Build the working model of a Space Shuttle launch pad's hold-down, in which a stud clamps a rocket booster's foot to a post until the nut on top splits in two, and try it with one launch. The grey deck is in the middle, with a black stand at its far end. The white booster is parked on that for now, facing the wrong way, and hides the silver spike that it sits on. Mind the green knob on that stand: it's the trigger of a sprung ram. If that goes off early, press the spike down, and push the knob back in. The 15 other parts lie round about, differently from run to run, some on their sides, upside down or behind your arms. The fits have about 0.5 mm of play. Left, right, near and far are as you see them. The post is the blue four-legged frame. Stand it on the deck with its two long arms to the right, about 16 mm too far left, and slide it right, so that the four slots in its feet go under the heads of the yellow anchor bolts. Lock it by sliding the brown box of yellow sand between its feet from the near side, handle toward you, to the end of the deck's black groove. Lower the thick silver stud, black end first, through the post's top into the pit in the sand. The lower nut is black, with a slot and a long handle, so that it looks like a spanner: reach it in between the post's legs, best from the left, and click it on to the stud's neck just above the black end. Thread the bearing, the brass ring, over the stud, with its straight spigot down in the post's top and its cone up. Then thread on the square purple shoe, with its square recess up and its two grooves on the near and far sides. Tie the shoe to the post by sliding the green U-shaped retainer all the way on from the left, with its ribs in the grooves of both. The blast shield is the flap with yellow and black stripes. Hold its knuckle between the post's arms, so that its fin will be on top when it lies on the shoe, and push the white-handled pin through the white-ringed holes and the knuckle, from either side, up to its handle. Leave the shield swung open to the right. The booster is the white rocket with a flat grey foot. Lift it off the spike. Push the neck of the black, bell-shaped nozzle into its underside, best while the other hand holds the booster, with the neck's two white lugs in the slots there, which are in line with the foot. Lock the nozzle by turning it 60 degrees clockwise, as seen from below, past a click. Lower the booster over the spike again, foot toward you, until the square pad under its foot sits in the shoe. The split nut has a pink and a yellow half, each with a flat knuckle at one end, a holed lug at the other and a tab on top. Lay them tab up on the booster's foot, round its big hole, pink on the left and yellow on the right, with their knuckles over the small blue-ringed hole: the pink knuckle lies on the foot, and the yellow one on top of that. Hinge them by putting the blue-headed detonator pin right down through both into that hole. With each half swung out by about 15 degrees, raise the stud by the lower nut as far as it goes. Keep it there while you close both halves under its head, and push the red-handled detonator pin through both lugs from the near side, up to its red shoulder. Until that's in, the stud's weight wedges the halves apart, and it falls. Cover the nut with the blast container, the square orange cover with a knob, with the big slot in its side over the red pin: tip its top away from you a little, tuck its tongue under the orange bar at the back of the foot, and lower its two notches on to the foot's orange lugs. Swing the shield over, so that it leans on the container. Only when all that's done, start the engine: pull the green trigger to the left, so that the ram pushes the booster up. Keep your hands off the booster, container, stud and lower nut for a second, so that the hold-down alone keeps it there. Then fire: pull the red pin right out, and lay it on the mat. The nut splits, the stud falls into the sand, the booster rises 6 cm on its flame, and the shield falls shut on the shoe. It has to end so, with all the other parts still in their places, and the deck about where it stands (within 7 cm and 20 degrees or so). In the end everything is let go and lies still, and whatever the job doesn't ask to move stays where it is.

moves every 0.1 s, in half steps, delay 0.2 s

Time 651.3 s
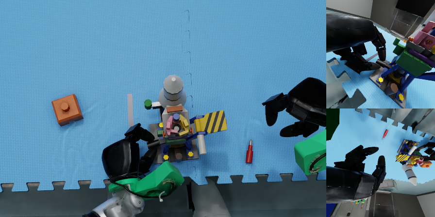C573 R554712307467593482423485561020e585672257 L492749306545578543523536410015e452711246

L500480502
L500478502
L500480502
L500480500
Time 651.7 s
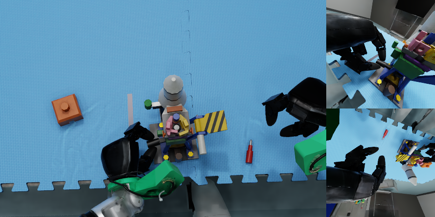C573 R554712307467593482423484561020e585672257 L492746306545578543523536410015e450710247

L500480500
L502484502
L502490502
L502496502
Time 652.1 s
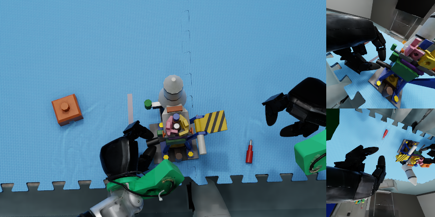C573 R554712307467593482423484561020e585672257 L492743306545578543523536410015e449709247

L502496502
L500496502
L502496502
L502496502
L502496502
L502496502
L502496502
L500496502
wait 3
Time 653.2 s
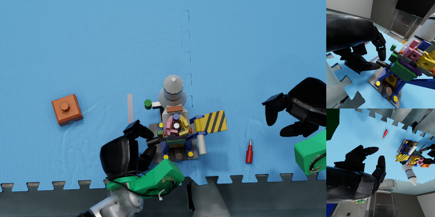C573 R554712307467593482423484561020e585672257 L492743306545578543523536410015e449709247

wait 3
R474500498508488495537
R448500498519478489537
R430502497527470484529
R426502496529468482519
